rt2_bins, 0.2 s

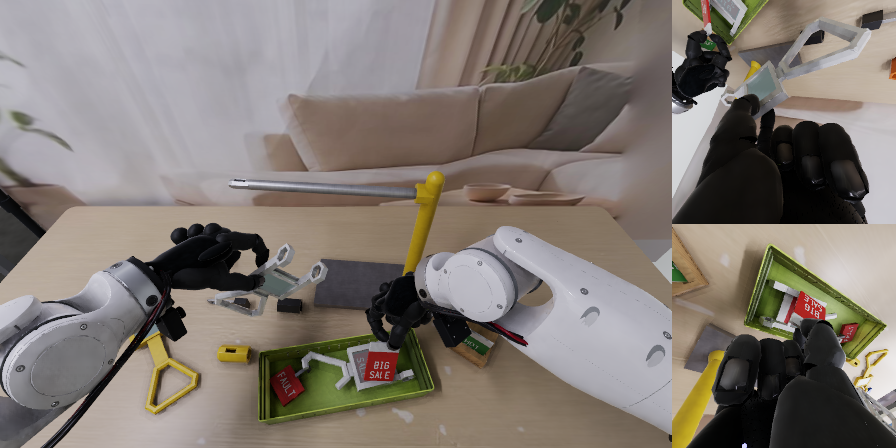R 384 -85 102, -56 41 -72, -82 -13 56, 1, tips 1 -145 194, 15 -150 191, -4 -123 119, -5 -129 104, 21 -117 96. L 441 104 238, 1 -87 -50, 100 2 -1, 8, tips -6 146 201, 10 156 184, -4 127 108, 4 136 94, 15 128 80. Camera 162 -9 622, 70 1 -72, 0 -100 -1

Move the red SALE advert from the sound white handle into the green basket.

0 128 128 117 128 128 128 255 128 128 128 128 128 128 128 128 128 128 128 128 128 128 128 128 128 128 128 128 128 255 128 128 128 128 128 128 128 128 128 128 128 128 128 128 128
